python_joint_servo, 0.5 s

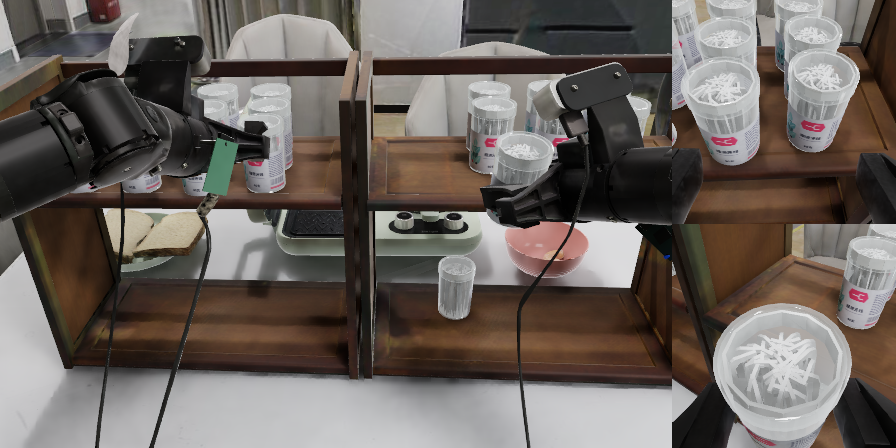R joints 10 55 -54 37 32 -42, 294 -159 332, 79 48 -39, 53 -85 3, 49. L joints -45 69 -71 46 50 -55, 329 150 352, 89 -5 -46, -6 -100 0, 76. Camera -249 -31 604, 86 8 -50, 7 -100 -3
right.servo_j([0.167, 0.962, -0.947, 0.640, 0.558, -0.736])
right.gripper.move(0.049)
left.servo_j([-0.785, 1.210, -1.241, 0.803, 0.869, -0.952])
left.gripper.move(0.076)

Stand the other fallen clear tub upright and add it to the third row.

right.servo_j([0.098, 1.386, -1.335, 0.616, 0.654, -0.719])
right.gripper.move(0.039)
left.servo_j([-0.063, 0.809, -0.956, -0.061, 0.618, 0.063])
left.gripper.move(0.084)
